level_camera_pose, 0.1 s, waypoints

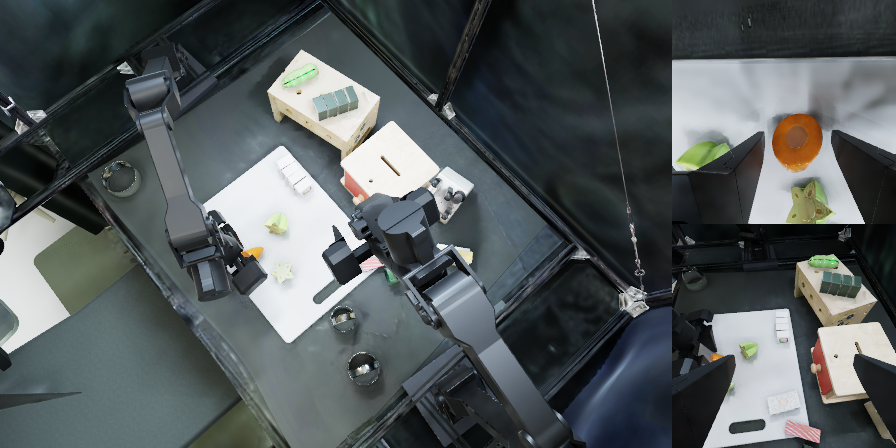R 41 759 228, -43 64 64, 83 -1 56, 86. L -189 1032 219, 29 96 5, -62 15 77, 47. Camera 1061, 0 96 27, 100 0 0
R510690307457564564583499556086 L453758305529596505438515577047

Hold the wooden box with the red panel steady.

R510690307457563564583499556086 L451750305529596505438515577048
